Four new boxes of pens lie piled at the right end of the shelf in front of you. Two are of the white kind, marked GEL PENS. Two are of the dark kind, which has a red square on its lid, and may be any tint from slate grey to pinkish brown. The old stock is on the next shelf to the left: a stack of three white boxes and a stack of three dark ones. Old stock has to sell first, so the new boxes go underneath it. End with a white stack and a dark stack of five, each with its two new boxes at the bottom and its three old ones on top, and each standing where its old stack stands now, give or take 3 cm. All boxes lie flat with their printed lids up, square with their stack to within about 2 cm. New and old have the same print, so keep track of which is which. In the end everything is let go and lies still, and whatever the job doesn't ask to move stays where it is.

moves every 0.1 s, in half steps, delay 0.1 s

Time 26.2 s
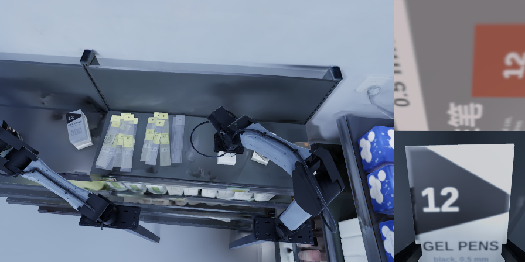C562 R528712344498597523600503495058 L313732345499600504586499550066

R429522486499506494490 L499518506
R431528484499506494490 L501512506
R435532485499506492490 L501512506
R446544484499506492490 L501512506
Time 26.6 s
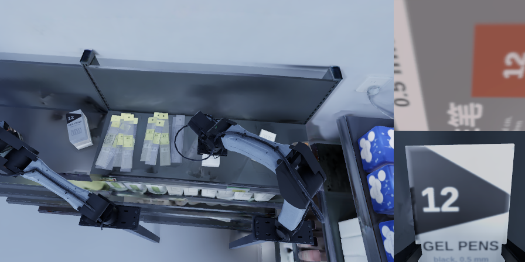C562 R513714343496597524600505496058 L313734345499600504586499550066

R458552486499506490490 L501512506
R477548491499506490490 L501510506
R490548499501506492490 L499508504502502500527
R499544504503506494490 L499504504502502500527
